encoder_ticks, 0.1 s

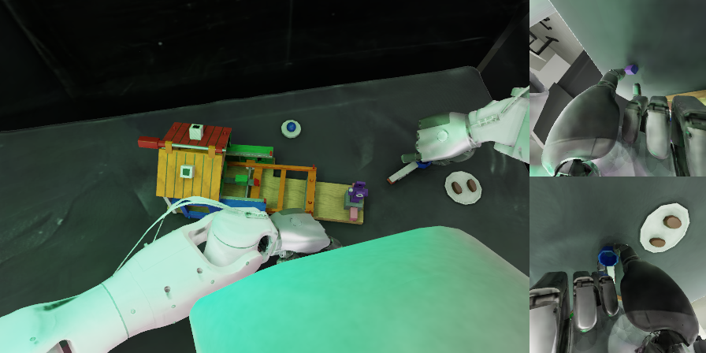R joints 102 -38 -70 57 -117 -47 26, 493 -352 24, 26 -15 -95, -40 -92 4, 34, tips -48 -73 199, -46 -118 200, -25 -78 97, -5 -81 92, 14 -86 82. L joints 55 -30 4 89 -114 11 14, 294 -76 39, -37 -32 -87, 66 -75 0, 30, tips -47 75 196, -46 113 196, -27 76 99, -5 78 94, 13 84 84. Camera 159 60 799, 41 -7 -91, -17 -98 0
3203,1611,1251,2693,720,1509,2346,34,-48,-73,199,-46,-118,200,-25,-78,97,-5,-81,92,14,-86,82,2670,1712,2089,3058,748,2169,2208,30,-47,75,196,-46,113,196,-27,76,99,-5,78,94,13,84,84

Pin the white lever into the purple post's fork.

3216,1607,1249,2705,720,1513,2350,17,-48,-73,199,-46,-118,200,-25,-78,97,-5,-81,92,14,-86,82,2670,1712,2089,3058,748,2169,2208,32,-47,75,196,-46,113,196,-27,76,99,-5,78,94,13,84,84
